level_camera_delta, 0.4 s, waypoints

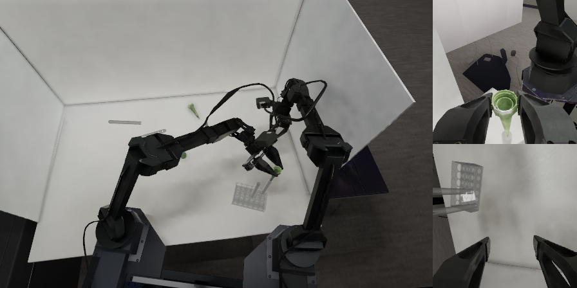R 246 811 503, -24 88 -41, 4 43 90, 51. L 218 739 311, 70 34 -63, -67 1 -74, 26. Camera 990, 2 87 49, 100 -2 0

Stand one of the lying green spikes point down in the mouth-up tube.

R500500500500500500501 L500512499500500500474
